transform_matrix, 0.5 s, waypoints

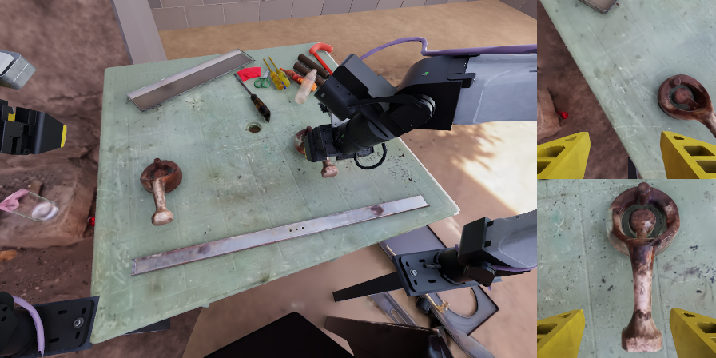R 261 -176 104, 46 7 -88, 9 -100 -3, 60. L 270 330 195, 56 -20 -81, -34 -94 0, 50. Camera -35 17 481, 52 -12 -85, -14 -99 6
right matrix: 0.882 0.093 0.463 0.261 0.068 -0.995 0.071 -0.176 0.467 -0.031 -0.884 0.104; gripper: 0.060
left matrix: 0.759 -0.340 0.555 0.270 -0.274 -0.941 -0.201 0.330 0.590 0.000 -0.807 0.195; gripper: 0.050

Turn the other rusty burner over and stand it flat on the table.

right matrix: 0.871 0.055 0.489 0.267 0.055 -0.998 0.014 -0.188 0.489 0.014 -0.872 0.105
left matrix: 0.759 -0.339 0.555 0.270 -0.274 -0.941 -0.200 0.330 0.590 0.000 -0.807 0.195
